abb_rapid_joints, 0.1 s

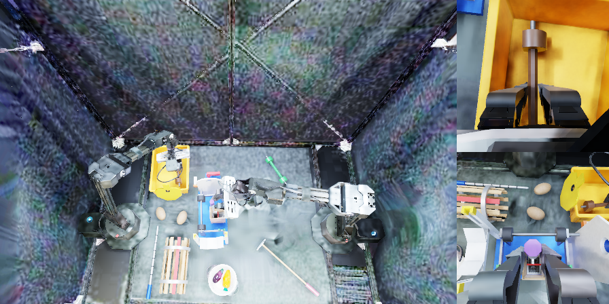R joints -9 8 -5 11 51 163, 46 64 250, -6 60 -79, 100 8 -1, 16. L joints 60 15 17 -13 73 144, 269 260 48, -34 -6 -94, -20 98 1, 12. Camera -225 -6 1236, 45 2 -89, 2 -100 -1
T_ROB_R: MoveAbsJ [-8.9,7.7,-5.2,10.5,50.8,163.3], vmax, fine, tool0;
T_ROB_R: g_MoveTo 15.8;
T_ROB_L: MoveAbsJ [60.1,15.2,17.1,-13.4,73.0,143.7], vmax, fine, tool0;
T_ROB_L: g_MoveTo 11.8;

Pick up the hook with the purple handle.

T_ROB_R: MoveAbsJ [-8.9,7.1,-6.0,10.3,50.6,163.3], vmax, fine, tool0;
T_ROB_R: g_MoveTo 0.0;
T_ROB_L: MoveAbsJ [60.3,16.1,17.9,-13.4,71.4,144.1], vmax, fine, tool0;
T_ROB_L: g_MoveTo 0.0;
